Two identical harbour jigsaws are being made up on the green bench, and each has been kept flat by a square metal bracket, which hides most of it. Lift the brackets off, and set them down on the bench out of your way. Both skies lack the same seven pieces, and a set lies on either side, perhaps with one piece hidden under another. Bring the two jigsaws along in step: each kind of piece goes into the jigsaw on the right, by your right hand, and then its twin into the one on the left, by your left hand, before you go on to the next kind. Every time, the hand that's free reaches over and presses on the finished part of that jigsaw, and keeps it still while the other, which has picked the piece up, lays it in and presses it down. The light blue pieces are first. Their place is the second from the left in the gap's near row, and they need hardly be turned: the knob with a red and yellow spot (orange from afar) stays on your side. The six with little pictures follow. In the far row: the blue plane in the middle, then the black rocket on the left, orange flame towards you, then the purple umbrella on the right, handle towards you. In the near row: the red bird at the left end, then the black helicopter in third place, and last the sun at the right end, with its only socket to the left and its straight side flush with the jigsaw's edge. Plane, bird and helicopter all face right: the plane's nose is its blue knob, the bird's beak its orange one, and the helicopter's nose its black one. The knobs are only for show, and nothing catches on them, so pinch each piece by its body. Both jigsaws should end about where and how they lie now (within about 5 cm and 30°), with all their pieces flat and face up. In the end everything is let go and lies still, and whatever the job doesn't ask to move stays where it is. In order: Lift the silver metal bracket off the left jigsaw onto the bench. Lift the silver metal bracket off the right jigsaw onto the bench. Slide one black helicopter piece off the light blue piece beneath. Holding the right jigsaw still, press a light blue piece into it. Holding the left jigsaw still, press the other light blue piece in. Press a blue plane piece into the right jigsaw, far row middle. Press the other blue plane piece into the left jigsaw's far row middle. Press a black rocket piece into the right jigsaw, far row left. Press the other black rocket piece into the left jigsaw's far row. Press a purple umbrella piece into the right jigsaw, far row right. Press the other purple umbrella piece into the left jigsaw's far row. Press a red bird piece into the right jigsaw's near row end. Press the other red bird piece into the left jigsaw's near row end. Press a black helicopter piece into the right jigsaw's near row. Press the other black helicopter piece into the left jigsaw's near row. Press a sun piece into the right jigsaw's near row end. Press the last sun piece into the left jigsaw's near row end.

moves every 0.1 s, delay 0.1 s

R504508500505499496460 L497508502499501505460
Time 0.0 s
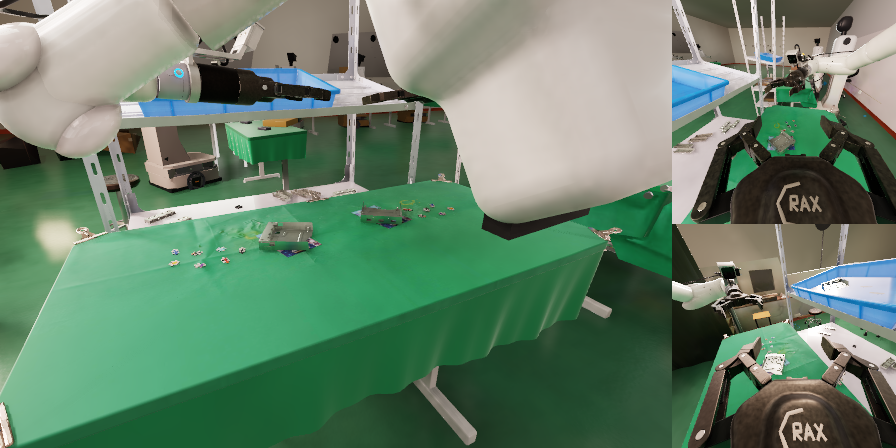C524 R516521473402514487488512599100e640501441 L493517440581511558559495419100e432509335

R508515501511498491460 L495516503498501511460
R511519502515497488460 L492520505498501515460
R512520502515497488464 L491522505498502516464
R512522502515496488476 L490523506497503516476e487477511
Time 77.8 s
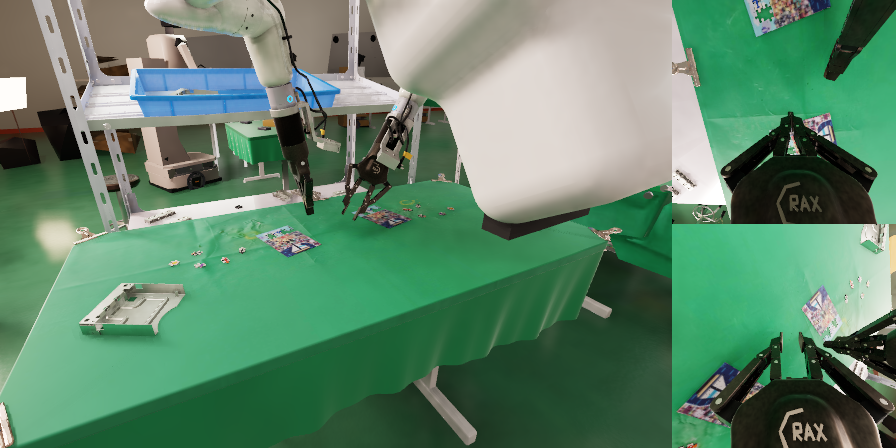C524 R509586449455584471412453502028e606488466 L486589454521597509537501407000e443476399

R528502519510487496500 L529504504506511493500
R529503518510487496500 L530504505507510493500
R528502518510487496500 L531504504508511493500
R529502518509486496500 L528505503508510494500
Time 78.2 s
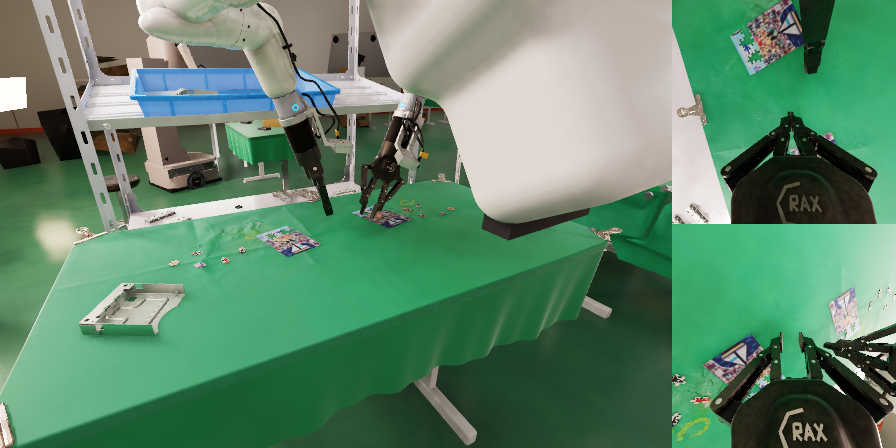C524 R521588456465591476411460478028e606484467 L498591456532593515521508403000e441482395

R528502518509486496500 L528505504508510494500
R529503519509487495500 L529504504508511493500
R529503518508486495500 L529504504508510493500
R528502517508486495500 L530505503508509494500
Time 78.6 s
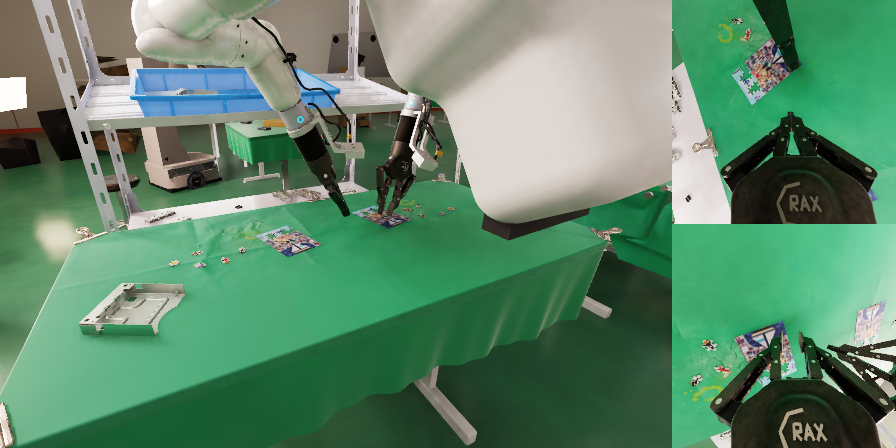C524 R533590463476595482415470456028e607481468 L509592459543588520506519402000e440489392

R529503518507486495500 L530505503509509494500
R528502518507485495500 L530504504509509494500
R529503519507486494500 L529504503509509494500
R527502518507486494500 L530504503509509494500
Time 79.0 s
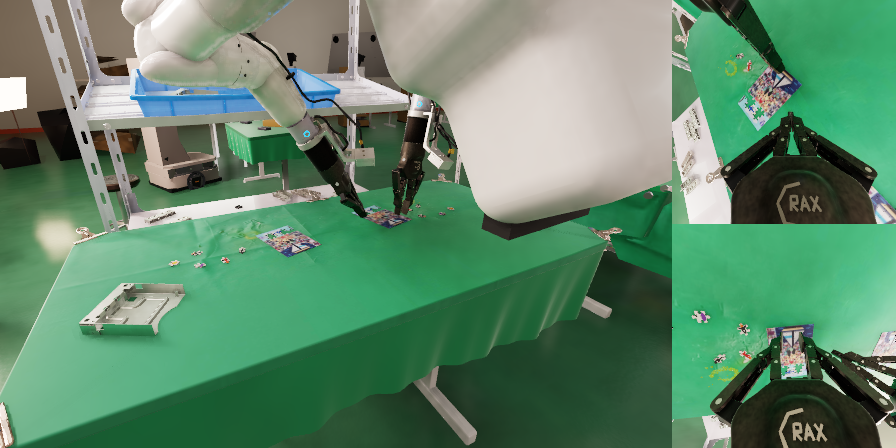C524 R545592470487598488425482436028e607478468 L520594462553581525494533406000e441497389

R516501510504491497500 L520503501505504496500
R512501508503493497500 L517503500504503497500
R514501510503492497500 L518502503506505497500
R515501510503492497500 L518504501505504497500
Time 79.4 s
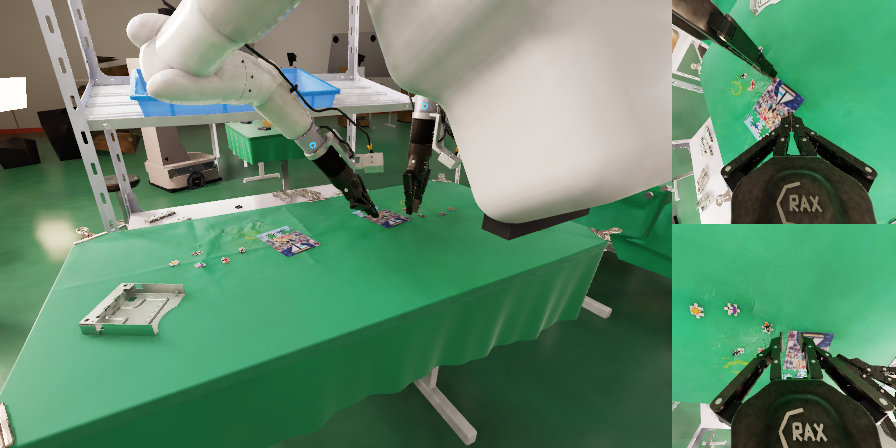C524 R553594474495600492434491425028e606477468 L528595463559576528488542410000e443503387

R509500507502495498500 L514502500503502498500
R508501506502496499500 L511501500502502498500
R506501506501497500500 L509501502
R506502505501498500500 L509502501501501499500
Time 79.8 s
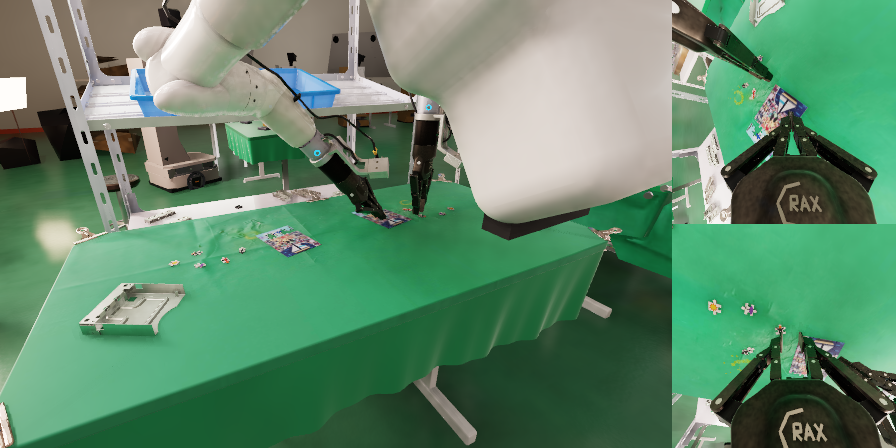C524 R558594477498600495440495420028e607477468 L533597464561573529486547413000e444506386

R504502504501498499500e501494501 L509501500
R504501503e500493501 L507502500501501499500
R502500504501498500500 L507502500
R503500504 L507502500501501499500
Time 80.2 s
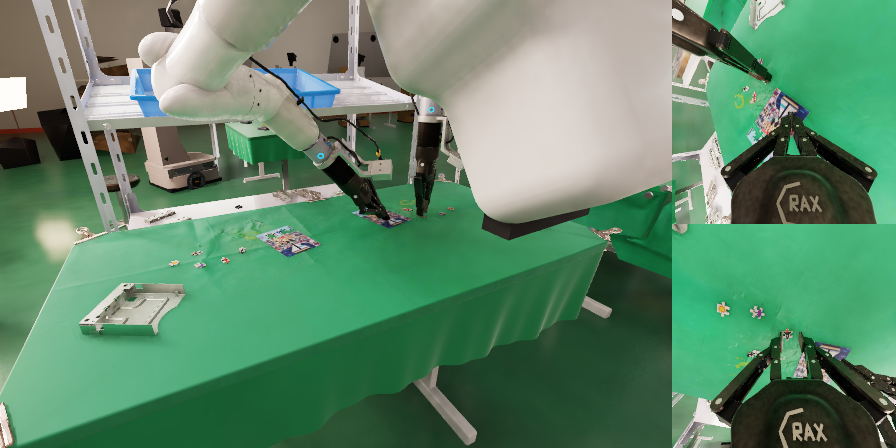C524 R561596478500600496442497419028e607476468 L535597464562572530485548414000e446508387

R501500503 L506500500
L503500499
R498499501
R498499501
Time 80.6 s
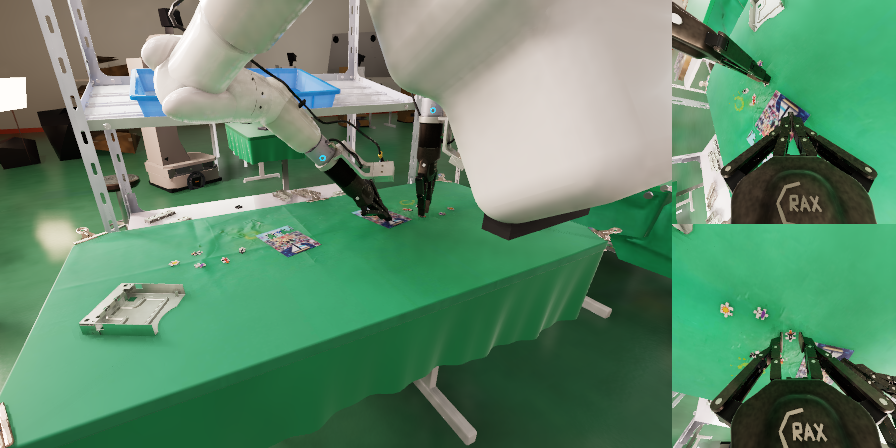C524 R562596479500600496442497418028e608476468 L537598464563572530485549414000e446509387

R498499500
R498499500
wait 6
R500502500
R501505500500499500500
R502506500
R502505500
R501504500500500500493
R501504500500500500493
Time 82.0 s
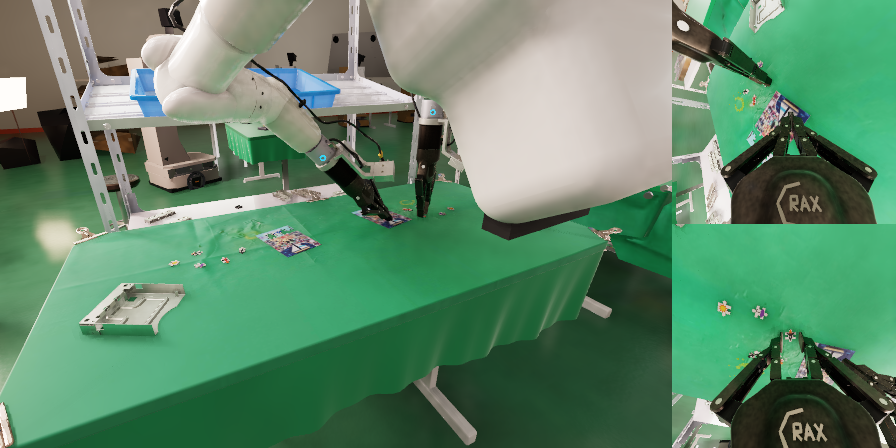C524 R561597479500600496443497418028e608476468 L537598464563572530485549414000e446509387

R502502501500500499488
R502501501500500499491
R502500500500499499495
hold
